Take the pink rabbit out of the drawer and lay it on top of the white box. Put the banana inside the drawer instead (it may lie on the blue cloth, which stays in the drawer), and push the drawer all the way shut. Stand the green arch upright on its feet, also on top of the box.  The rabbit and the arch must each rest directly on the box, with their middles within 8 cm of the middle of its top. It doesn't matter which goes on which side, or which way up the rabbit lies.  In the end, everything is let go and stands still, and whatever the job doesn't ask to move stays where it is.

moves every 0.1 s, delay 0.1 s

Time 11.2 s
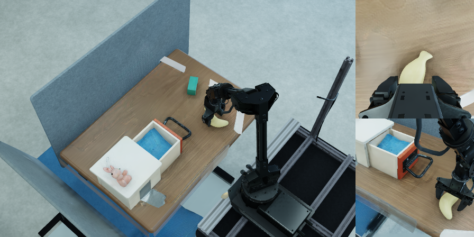C556 R528807457499600502429501429055

R498500497
R498500497
R498501497
R498501497
R498500498
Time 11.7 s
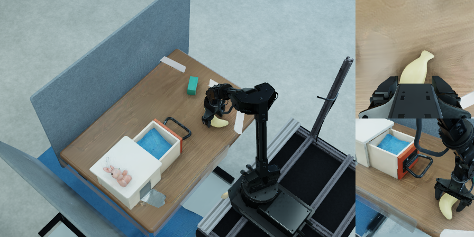C556 R528807456499600501429500429055

hold
hold
hold
hold
R500500500500500501460
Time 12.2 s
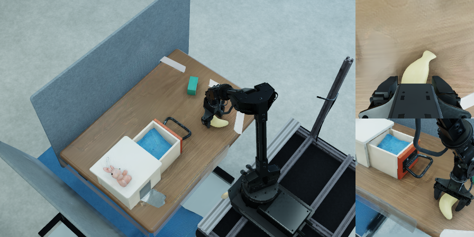C556 R527807456499600501430500429055

R500500500500500501460
R500500501501500500460
R500500501500500500460
R501500500500500500460
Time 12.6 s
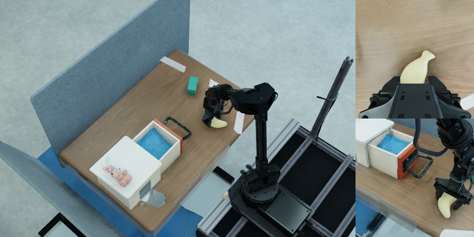C556 R527807456499600501430500429044

hold
R500491500
R500481500
R491471492499497500490
R480462487501495502490
R466460478501486503490
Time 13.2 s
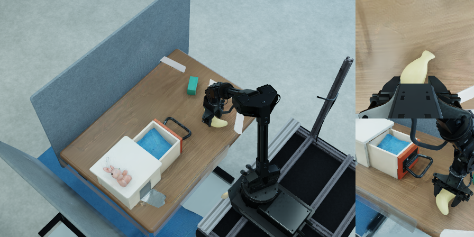C556 R526802453499600497431497428044

R457461471500480504490
R451465468499476505490
R449468466499473506490
R448472463498472506490
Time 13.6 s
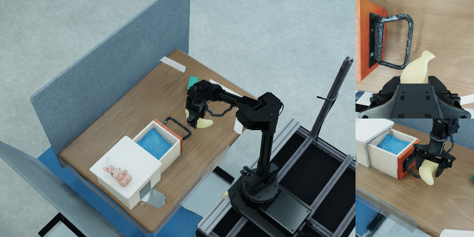C556 R511789441497600494452493413044

R447475461498472505490
R451481463498476505490
R454486465498479505490
R463496471498485503490
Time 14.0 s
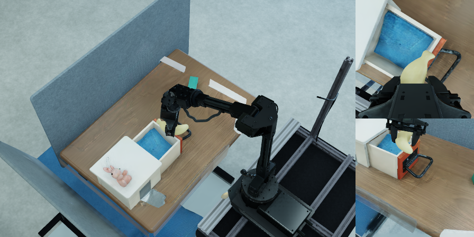C556 R492780428492599490484489402044

R469504476499488502490
R481510485499493500490
R489511491499495500490
R494507497
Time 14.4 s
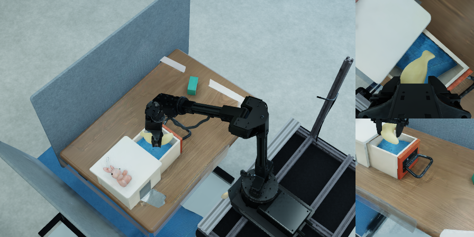C556 R482781420493599487498487401044

R497502499
R498500500
R498500499
R497500500
R498500499
R498500500
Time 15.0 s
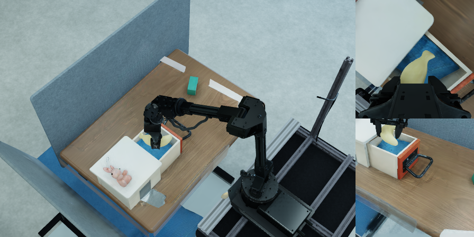C556 R482782419493599486499486401044

R498499500
hold
hold
hold
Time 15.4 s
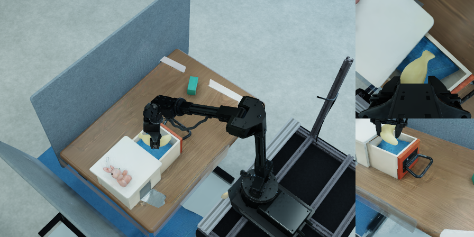C556 R481782419492599486499486401044

hold
R500508499501497500490
R499515499502494501490
R500521498501492500490
R502523498502491500490
R503522499501495499490
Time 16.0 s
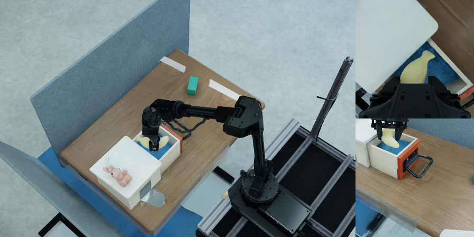C556 R479787420490599489509490401044

R504518498
R503514499
R503511499
R502506499
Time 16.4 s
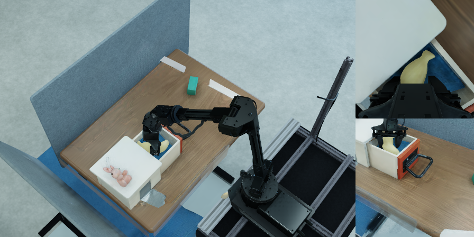C556 R480793420491599489512490401044

R502504499
R502503499
R503502499
R503502499
R502502499
R503502499
R502501499
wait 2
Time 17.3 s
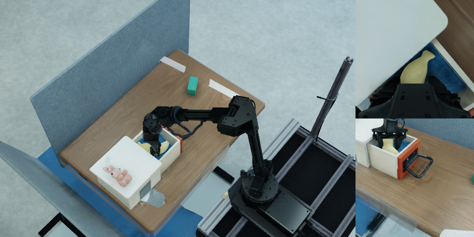C556 R480794420491599489512490401044

R501500499500499500514
R501500500500499500511
R501501500500500500509
R498499501
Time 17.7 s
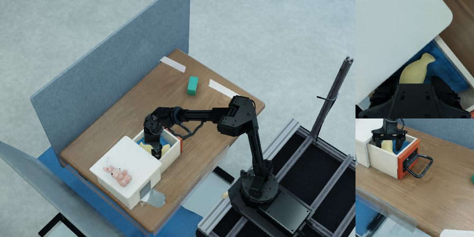C556 R481795419492599489512490401053

R498499501
hold
R499488500
R500478500
R503465506500492504500
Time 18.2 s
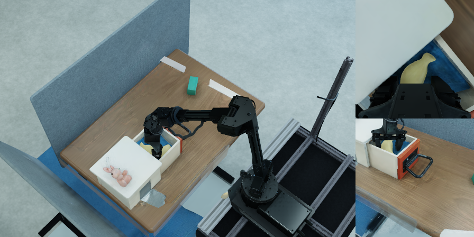C556 R481794419493599487512488401053

R505455513500485510500
R517462529498474516500
R528473545497468520500
R533496550497472518500
